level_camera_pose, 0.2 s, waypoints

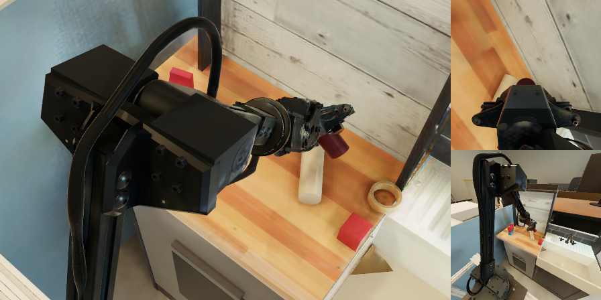R 116 568 404, 37 75 55, 79 -56 23, 27. Camera 657, 0 83 55, 100 0 0
R529642351537575555579444523027

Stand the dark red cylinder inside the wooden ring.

R531642350539574555586449507000
